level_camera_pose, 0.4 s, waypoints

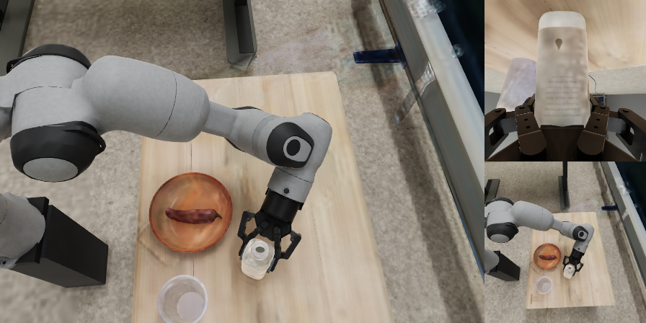R 24 822 170, -40 47 -79, 90 3 -43, 55. Camera 931, -1 89 45, 100 1 0
R506706293460547421590503457055

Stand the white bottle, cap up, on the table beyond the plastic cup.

R507705291461543419590500457015
